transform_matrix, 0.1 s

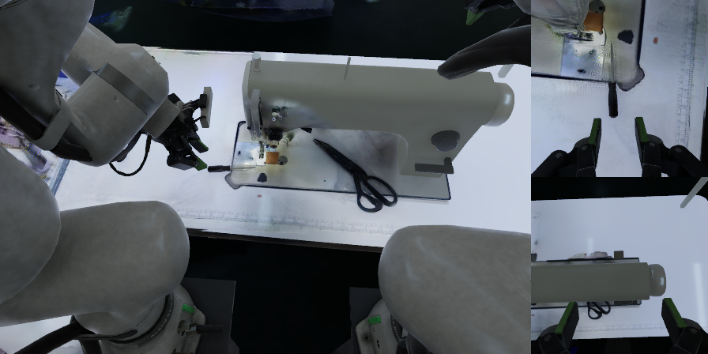R 351 -289 399, 48 -1 -88, -3 -100 0, 91. L 324 186 72, 3 -40 -91, -99 -10 1, 41. Camera -105 0 723, 51 6 -86, 6 -100 -3
right matrix: 0.876 -0.026 0.481 0.351 -0.024 -1.000 -0.010 -0.289 0.481 -0.003 -0.877 0.399; gripper: 0.091
left matrix: 0.096 -0.995 0.032 0.324 -0.909 -0.101 -0.404 0.186 0.405 0.010 -0.914 0.072; gripper: 0.041

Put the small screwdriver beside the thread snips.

left matrix: 0.096 -0.995 0.039 0.329 -0.910 -0.104 -0.401 0.184 0.403 0.003 -0.915 0.068; gripper: 0.042
